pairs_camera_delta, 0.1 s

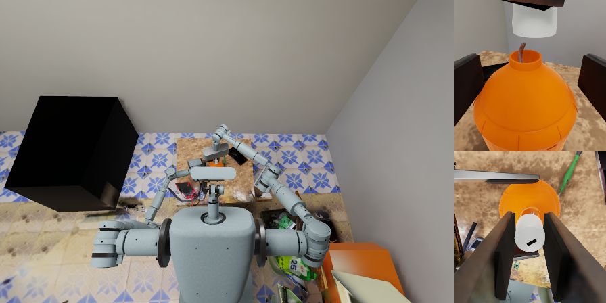R -75 60 1476, -5 43 90, 94 -28 19, 22. L -79 92 1526, 91 -21 36, 38 80 -48, 82. Camera 1491, 2 -51 -86

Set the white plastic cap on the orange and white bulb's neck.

R: position x=+0 y=+0 z=+2 rotation rx=+0.3 ry=+0.1 rz=-0.4 grip=-6 | L: position x=+1 y=-1 z=+1 rotation rx=+0.6 ry=+0.3 rz=-0.1 grip=-6
